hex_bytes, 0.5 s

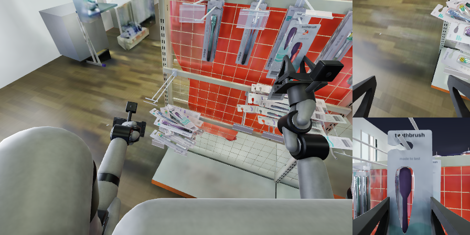R 330 238 454, 4 -46 89, 100 0 -5, 46. L -210 610 537, -11 66 75, 98 21 -3, 89. Base. Camera 1305, 0 72 69, 100 0 0

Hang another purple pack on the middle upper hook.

69791EA1D76D7FF79C8B480080080080080080001F800800800
